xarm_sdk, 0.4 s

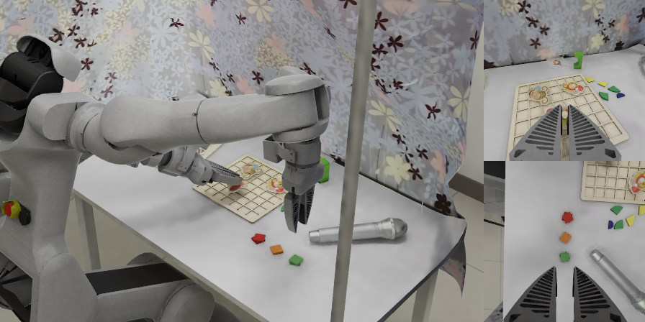R 407 -297 122, 0 0 -100, 100 7 0, 31. L 499 -12 57, 78 -25 -58, -30 -95 0, 11. Camera -683 -1147 1235, 60 57 -57, 69 -73 0
right.set_servo_cartesian([406.9, -296.9, 121.6, 179.9, -0.1, 93.7])
right.set_gripper_position(218)
left.set_servo_cartesian([498.9, -11.8, 57.4, 179.5, -54.8, -16.9])
left.set_gripper_position(75)

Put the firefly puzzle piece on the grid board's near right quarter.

right.set_gripper_position(217)
left.set_servo_cartesian([495.5, -46.7, 48.0, 179.9, -55.2, -19.2])
left.set_gripper_position(0)
